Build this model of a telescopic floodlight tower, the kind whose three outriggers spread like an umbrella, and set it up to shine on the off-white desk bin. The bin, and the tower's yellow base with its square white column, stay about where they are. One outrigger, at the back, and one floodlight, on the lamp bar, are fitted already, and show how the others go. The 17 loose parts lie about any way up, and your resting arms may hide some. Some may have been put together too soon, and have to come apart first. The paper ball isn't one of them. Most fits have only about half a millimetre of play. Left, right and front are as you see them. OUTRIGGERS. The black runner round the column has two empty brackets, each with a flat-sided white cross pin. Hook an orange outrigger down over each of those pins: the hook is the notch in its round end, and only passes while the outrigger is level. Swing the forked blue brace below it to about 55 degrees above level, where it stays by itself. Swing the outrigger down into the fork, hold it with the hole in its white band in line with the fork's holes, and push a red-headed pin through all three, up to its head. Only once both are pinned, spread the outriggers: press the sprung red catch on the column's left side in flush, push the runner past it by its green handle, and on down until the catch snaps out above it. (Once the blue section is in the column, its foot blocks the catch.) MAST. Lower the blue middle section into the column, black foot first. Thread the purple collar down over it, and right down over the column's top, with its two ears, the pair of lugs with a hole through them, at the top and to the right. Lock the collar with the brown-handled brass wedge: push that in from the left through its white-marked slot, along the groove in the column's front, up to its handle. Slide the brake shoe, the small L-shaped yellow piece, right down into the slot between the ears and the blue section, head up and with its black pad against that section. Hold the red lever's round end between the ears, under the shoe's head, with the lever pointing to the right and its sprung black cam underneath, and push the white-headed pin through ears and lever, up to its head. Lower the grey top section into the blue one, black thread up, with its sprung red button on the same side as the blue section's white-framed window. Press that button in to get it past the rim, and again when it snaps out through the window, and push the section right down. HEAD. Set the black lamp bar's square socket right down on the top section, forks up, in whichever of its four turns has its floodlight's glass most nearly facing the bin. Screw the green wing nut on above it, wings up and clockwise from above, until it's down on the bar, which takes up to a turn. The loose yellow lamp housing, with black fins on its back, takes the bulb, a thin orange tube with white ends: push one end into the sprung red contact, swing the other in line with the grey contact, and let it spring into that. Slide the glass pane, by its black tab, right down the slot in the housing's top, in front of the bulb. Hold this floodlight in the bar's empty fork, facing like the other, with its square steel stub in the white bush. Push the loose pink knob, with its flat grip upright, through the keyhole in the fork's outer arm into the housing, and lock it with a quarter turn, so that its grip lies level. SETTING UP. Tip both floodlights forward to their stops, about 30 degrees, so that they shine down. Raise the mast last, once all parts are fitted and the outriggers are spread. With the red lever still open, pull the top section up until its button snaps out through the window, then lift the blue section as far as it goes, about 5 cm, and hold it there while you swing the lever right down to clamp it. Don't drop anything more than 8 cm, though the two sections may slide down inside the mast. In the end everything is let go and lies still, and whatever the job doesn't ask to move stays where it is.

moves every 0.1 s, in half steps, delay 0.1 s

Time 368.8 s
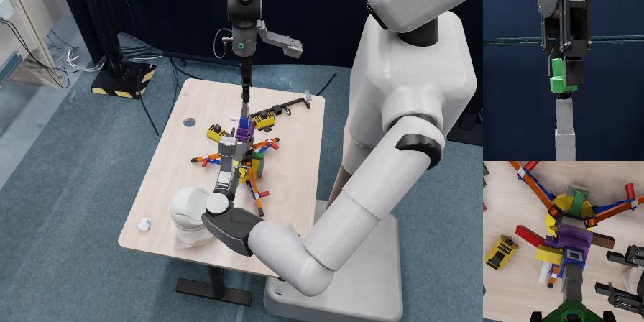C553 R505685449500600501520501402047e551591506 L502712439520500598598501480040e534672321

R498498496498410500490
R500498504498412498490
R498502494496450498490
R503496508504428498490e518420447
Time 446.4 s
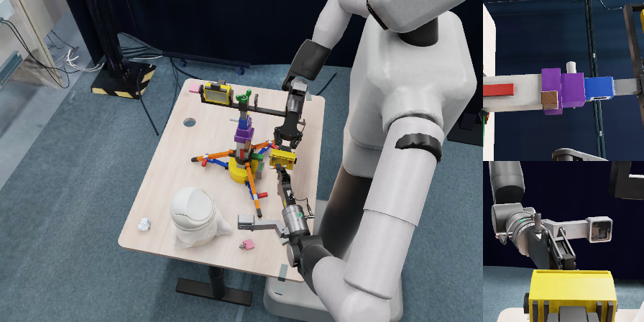C553 R534725429477502403403497523022e582661529 L528726418480499598503400500008e552664301

L505498516
L505496516502502500493
L505496510
L502496504
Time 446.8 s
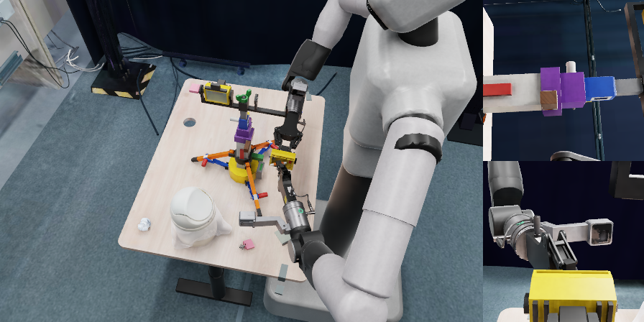C553 R534725429477502403403497523022e582661529 L529725420480498598503400499008e552665302

hold
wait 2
L500496506500502500493
L501496510498504502493
L503494510500508502493
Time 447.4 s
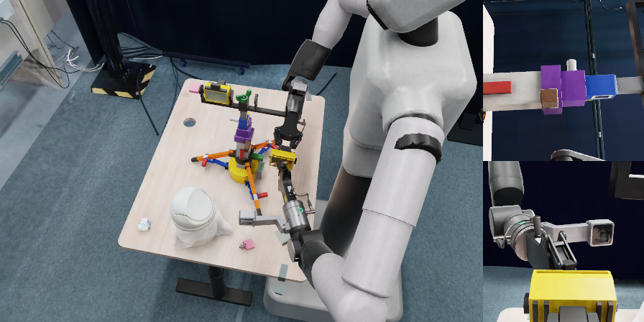C553 R534725429477502403403497523022e582661529 L530726421482499598503400500008e552665302

L504494506502510500493
L502498504500508500493
L502498502500508502493
L504500502500510502493
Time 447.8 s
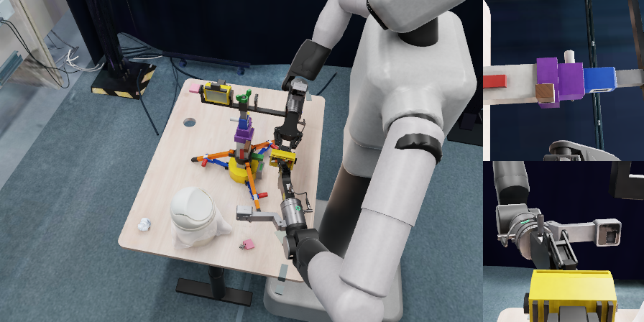C553 R534725429477502403403497523022e582661529 L531725422488499599503400499008e551665303

L504500500500510500493
L506498500500508500493
L506498500500508500493
L508500499500508500493
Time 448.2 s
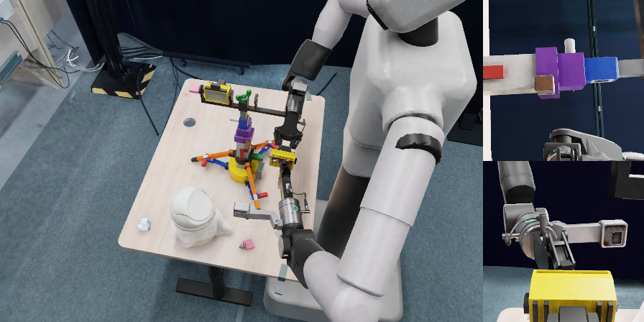C553 R534725429477502403403497523022e582661529 L532725422495500600503400500008e549665303

L508500499500508500493
L510500499500508500493
L510500499502506502493
L506500498
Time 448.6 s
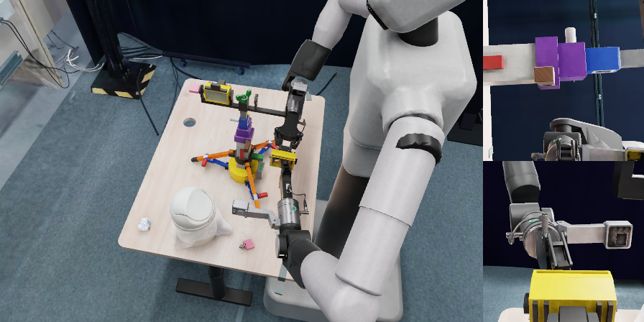C553 R534725429477502403403497523022e582661528 L533725422499500600503400500008e549664303

hold
hold
hold
L502500500500504498493
L502500500498508500493
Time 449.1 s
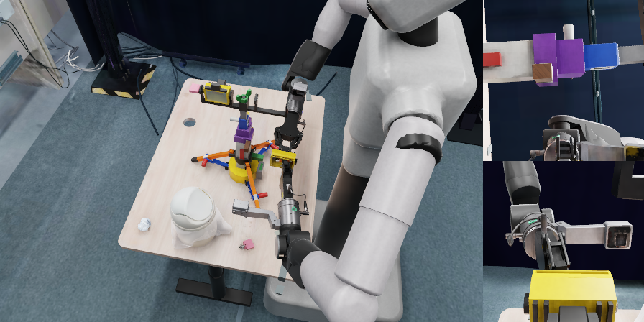C553 R534725429477502403403497523022e582661528 L534725422501499600503400499008e548665304

L500498502500510500493
L500498502500510500493
L500500502500510500493
L500500502500510500493
